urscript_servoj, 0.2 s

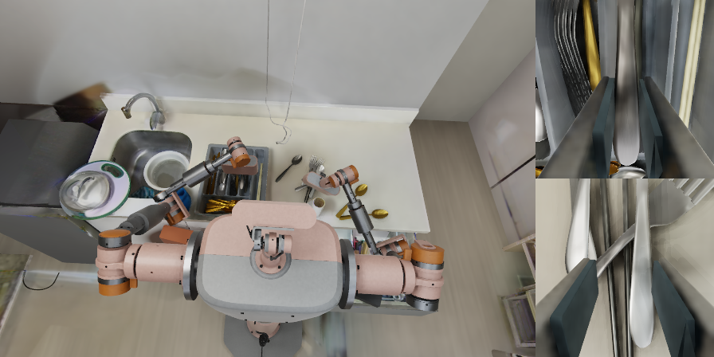R joints 124 -81 -118 -92 19 94 52, 490 -187 33, 40 12 -91, -33 -91 -26, 31. L joints -126 -92 147 -93 -28 109 -62, 479 130 100, 9 -4 -100, -3 -100 4, 13. Camera -189 10 1293, 49 1 -87, 5 -100 2
servoj([2.1668, -1.4163, -2.0560, -1.5989, 0.3248, 1.6322, 0.9091]) # right
rq_move(155) # right
servoj([-2.2020, -1.6010, 2.5597, -1.6290, -0.4859, 1.9001, -1.0822]) # left
rq_move(213) # left

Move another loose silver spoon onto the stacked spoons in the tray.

servoj([2.1773, -1.4210, -2.0577, -1.6004, 0.3200, 1.6429, 0.9095]) # right
rq_move(152) # right
servoj([-2.2338, -1.5146, 2.4926, -1.6100, -0.5268, 1.8840, -0.9920]) # left
rq_move(255) # left
